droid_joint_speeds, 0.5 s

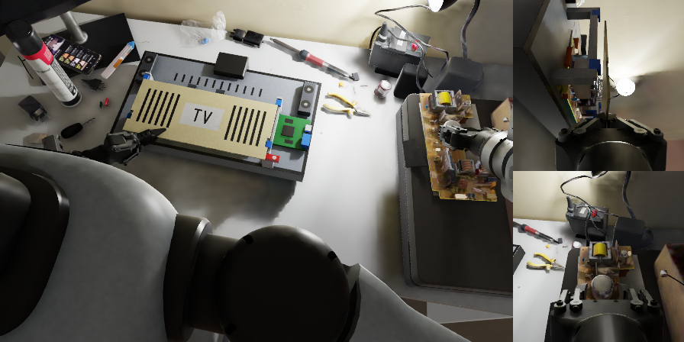R joints -154 18 97 107 75 -29 -8, 413 -532 181, 66 6 -75, 10 -99 0, 48. L joints 95 -46 -8 -101 -105 20 33, 343 69 118, 61 -79 -1, 0 -1 100, 3. Camera -36 -206 865, 39 7 -92, 17 -99 0

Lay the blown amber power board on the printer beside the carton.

[0.00, 0.00, 0.00, 0.00, 0.00, 0.00, 0.00, 0.52, -0.03, -0.02, 0.03, 0.06, 0.02, 0.00, 0.03, 1.00]
